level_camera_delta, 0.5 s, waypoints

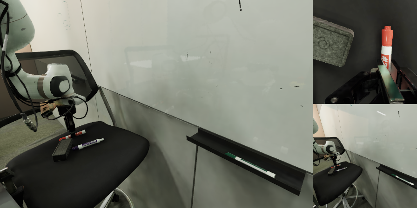R -423 448 718, 0 100 0, -56 0 83, 17. Camera 310, 0 37 93, 100 1 0

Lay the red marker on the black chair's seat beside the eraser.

R502496499500500500483
